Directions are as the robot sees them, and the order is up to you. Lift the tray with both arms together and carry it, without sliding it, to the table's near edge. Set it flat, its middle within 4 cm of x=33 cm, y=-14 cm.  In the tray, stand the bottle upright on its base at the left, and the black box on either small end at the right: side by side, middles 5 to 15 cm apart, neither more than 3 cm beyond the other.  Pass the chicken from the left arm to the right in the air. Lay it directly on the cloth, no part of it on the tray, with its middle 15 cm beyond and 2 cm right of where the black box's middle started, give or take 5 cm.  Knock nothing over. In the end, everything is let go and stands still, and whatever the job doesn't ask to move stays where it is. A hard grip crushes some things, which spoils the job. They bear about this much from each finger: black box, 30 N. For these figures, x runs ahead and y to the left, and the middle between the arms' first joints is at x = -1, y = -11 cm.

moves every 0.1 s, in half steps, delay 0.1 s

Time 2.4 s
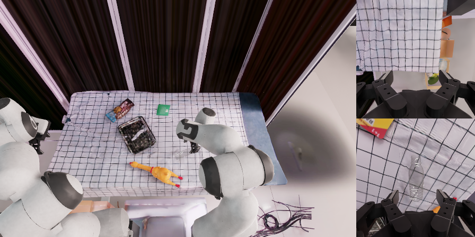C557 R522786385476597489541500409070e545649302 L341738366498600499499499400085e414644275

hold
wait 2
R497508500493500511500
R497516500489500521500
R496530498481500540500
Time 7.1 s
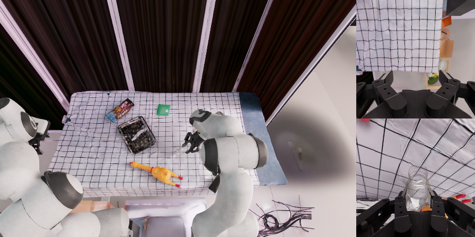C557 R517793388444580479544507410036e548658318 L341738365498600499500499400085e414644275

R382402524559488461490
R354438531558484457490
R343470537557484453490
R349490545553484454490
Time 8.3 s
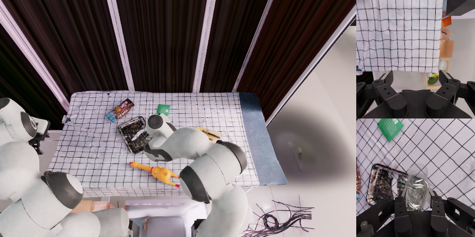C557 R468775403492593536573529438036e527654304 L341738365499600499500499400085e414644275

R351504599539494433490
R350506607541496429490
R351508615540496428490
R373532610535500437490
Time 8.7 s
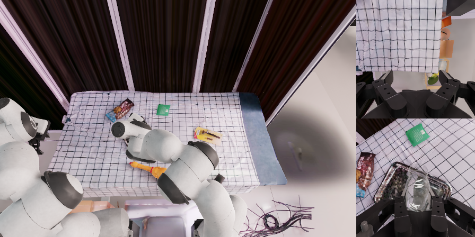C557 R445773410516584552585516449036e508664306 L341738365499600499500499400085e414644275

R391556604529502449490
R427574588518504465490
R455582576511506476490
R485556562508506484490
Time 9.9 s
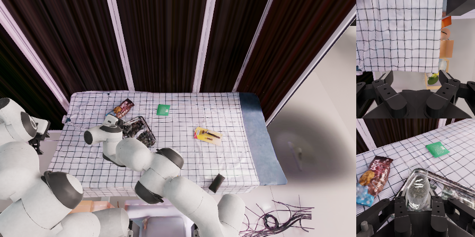C557 R426784425536567565587501451036e486694314 L341738365499600499500499400085e414644275

R500506497
R497500492
R497498492
R498496494
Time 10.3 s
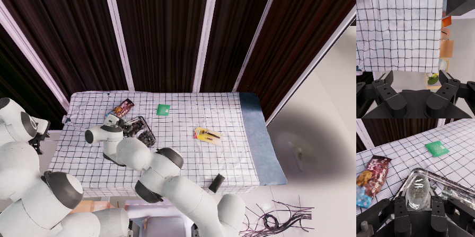C557 R426786426537568564587500450036e486695314 L341738365499600499499499400085e414644275

R499498493
R501498494
R502498496
R502498496
R503498498
R503498498
R502510499
R501522502
R500532503
R498542504
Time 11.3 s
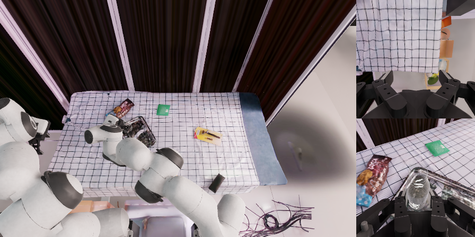C557 R426786425537568564587500450036e486696314 L341738365499600499499499400085e414644275

R497540505
R493534508
R490526510
R489520511
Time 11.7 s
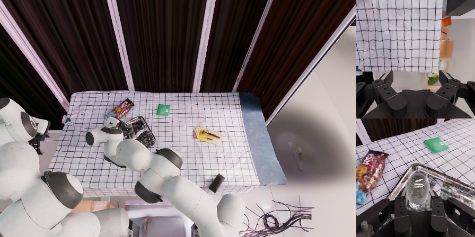C557 R427791425538568563587498450036e485697315 L341738365499600499499499400085e414644275

R489516511
R490512513
R490510513
R491510512
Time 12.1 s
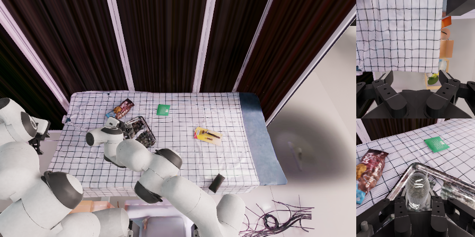C557 R427791425538568563587497450036e485698315 L341738365499600499499499400085e414644275

R491510512
R495510509
R496506508
R499502506
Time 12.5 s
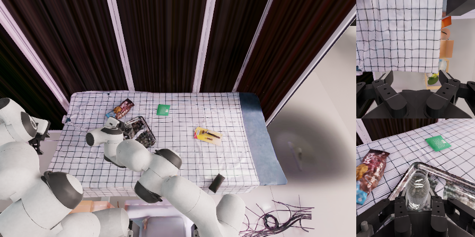C557 R426793426537568563587499450036e485700315 L341738365499600499499499400085e414644275

hold
hold
hold
hold
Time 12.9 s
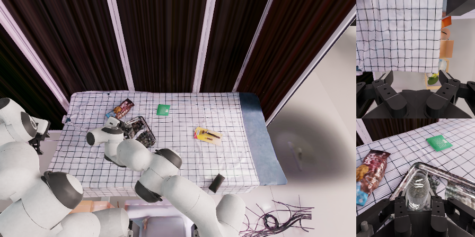C557 R426793426536568564587500450036e485700316 L341738365499600499500499400085e414644275

hold
R500500497499500498540
R500500497499500498540
R500500497499500498540
R500500497499500498540
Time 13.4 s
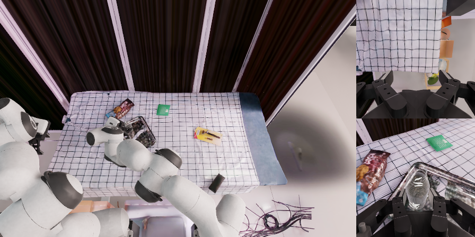C557 R425793426536568564587500450048e485700316 L341738365499600499500499400085e414644275

R500498497499500498533
R502498499499500498525
R502498499499500498516
R502498499499500498508
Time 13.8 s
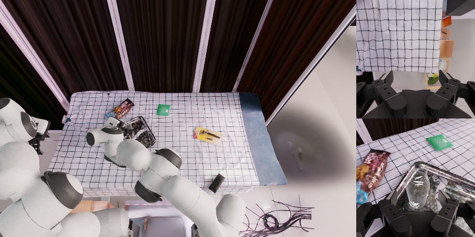C557 R425793426536568563587500450081e485700316 L341738365499600499500499400085e414644275

hold
hold
hold
hold
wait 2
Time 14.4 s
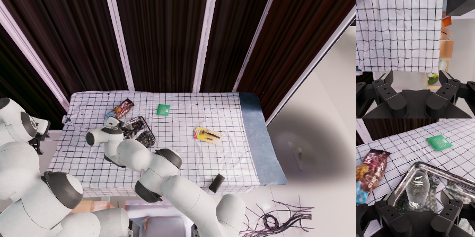C557 R425793426537568563587500450085e485700316 L341738365499600499500499400085e414644275

hold
R490478480
R478456459
R464428432
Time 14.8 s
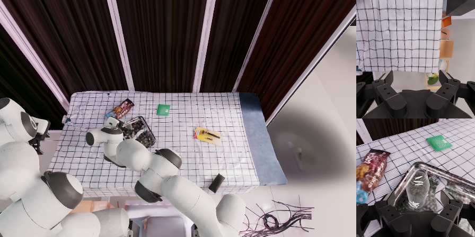C557 R425792425537568563587499450085e485699315 L341738365499600499500499400085e414644275

R455404411
R500410393492500506500
R548426383486500511500
R619458389475502517500
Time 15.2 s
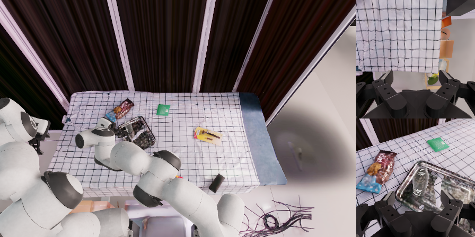C557 R418781415535569563587500451085e486692310 L341738365499600499500499400085e414644275

R666486397470504523500
R695504398467504529500
R704514393463504531500
R702514385462504532500
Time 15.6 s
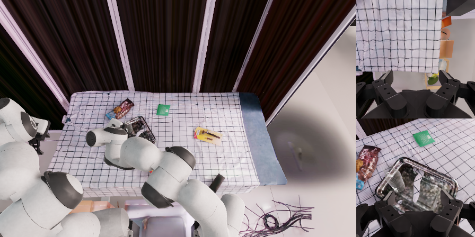C557 R436778406531579553586500450085e498672306 L341738365499600499500499400085e414644275

R695512380462502532500
R688508377462502532500
R685506380463502531500
R682504382465502533500
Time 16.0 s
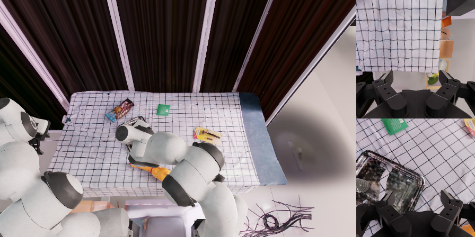C557 R463780395521591536584501446085e517657303 L341738365499600499500499400085e414644275

R679504385466500532500
R676504387466500532500
R673504390468502530500
R670502392471502531500
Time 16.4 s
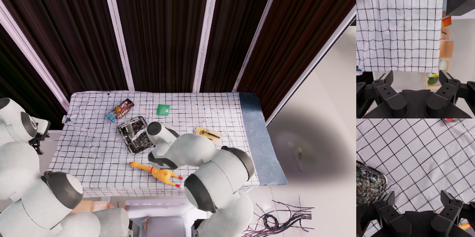C557 R490782383510598517583501444085e534649296 L341738365499600499500499400085e414644275

R669502398471502531500
R669504401472502529500
R667504399471504528500
R665506399470504526500
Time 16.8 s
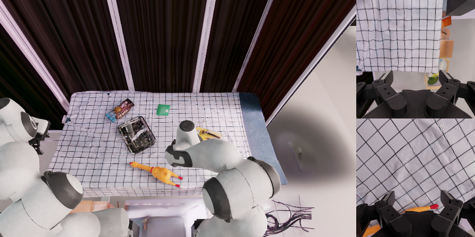C557 R516784371497600499582502443085e547645288 L341738365499600499500499400085e414644275

R660504400467504526500
R657506402467504526500
R655506406467504526500
R650508410467504526500
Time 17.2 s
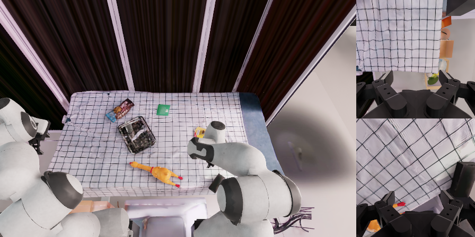C557 R542785359486597482581501441085e556644283 L341738365499600499500499400085e414644275

R646510413469504525500
R622510432472504519500
R602514448477504513500
R561514467482502506500
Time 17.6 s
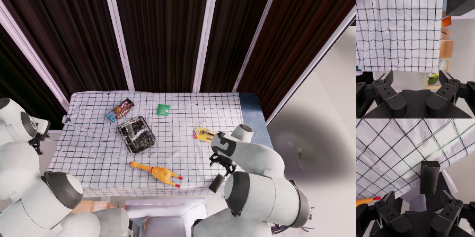C557 R564784347473591469579503439085e560645282 L341738365499600499500499400085e414644275

R531516481488500501500
R509514488492500499500
R501512492494500499500
R498510491
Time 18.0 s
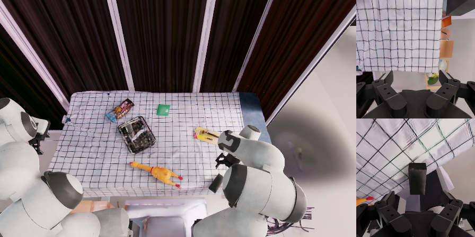C557 R570785345471589465579501439085e560645286 L341738365499600499500499400085e414644275

R498508491
R498508491
R498506494
R498504497
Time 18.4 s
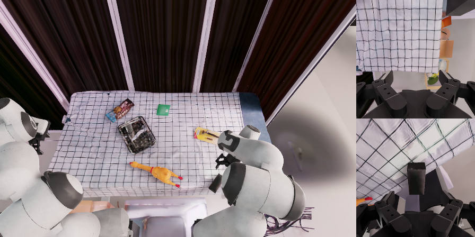C557 R570786344471588463579500439085e559645287 L341738365499600499500499400085e414644275

hold
hold
hold
hold
